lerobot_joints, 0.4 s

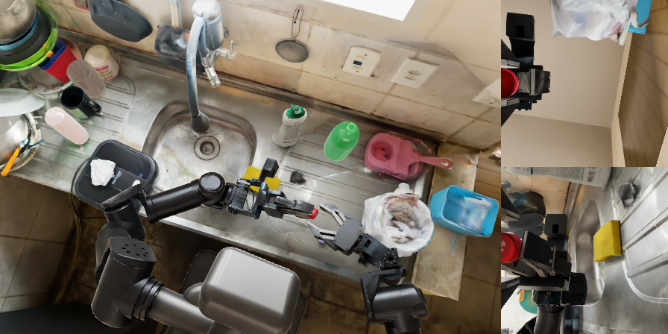R joints 18 -47 -2 -141 149 -33 -47, 318 -102 188, 25 90 -35, -97 26 0, 52. L joints -18 32 -49 -95 127 43 -22, 324 -79 179, 10 -94 32, 9 33 94, 28. Camera 124 5 1201, 24 10 -96, 38 -93 -1
{"right_j1.pos": 18.4, "right_j2.pos": -46.6, "right_j3.pos": -2.3, "right_j4.pos": -141.2, "right_j5.pos": 148.5, "right_j6.pos": -32.6, "right_j7.pos": -46.9, "right_grip.pos": 49, "left_j1.pos": -18.2, "left_j2.pos": 32.4, "left_j3.pos": -49.1, "left_j4.pos": -95.3, "left_j5.pos": 126.6, "left_j6.pos": 43.0, "left_j7.pos": -22.4, "left_grip.pos": 26}

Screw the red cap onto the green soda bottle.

{"right_j1.pos": 17.6, "right_j2.pos": -46.6, "right_j3.pos": -1.3, "right_j4.pos": -141.0, "right_j5.pos": 148.6, "right_j6.pos": -32.7, "right_j7.pos": -46.6, "right_grip.pos": 44, "left_j1.pos": -18.2, "left_j2.pos": 32.4, "left_j3.pos": -49.1, "left_j4.pos": -95.3, "left_j5.pos": 126.6, "left_j6.pos": 43.0, "left_j7.pos": -22.4, "left_grip.pos": 0}
